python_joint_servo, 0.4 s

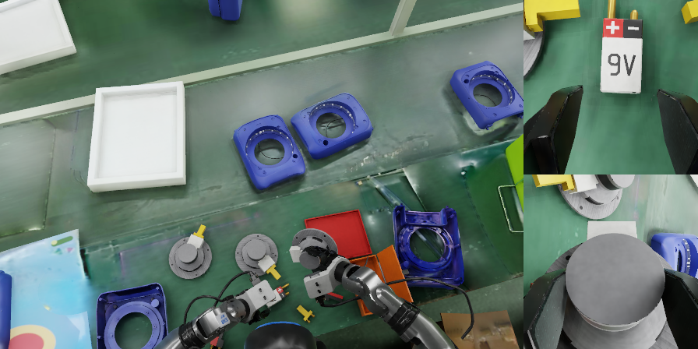R joints -27 -67 28 -27 -7 6 39, 282 -100 140, 47 56 -68, 69 25 68, 52. L joints -30 43 -36 -39 -45 76 2, 201 26 48, 26 -51 -82, -89 -46 1, 47. Camera 47 34 1167, 42 -2 -91, -6 -100 0
right.servo_j([-0.476, -1.166, 0.485, -0.472, -0.127, 0.101, 0.685])
right.gripper.move(0.052)
left.servo_j([-0.531, 0.750, -0.622, -0.683, -0.784, 1.333, 0.028])
left.gripper.move(0.047)

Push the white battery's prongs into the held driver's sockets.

right.gripper.move(0.011)
left.servo_j([-0.551, 0.703, -0.728, -0.575, -0.712, 1.252, 0.036])
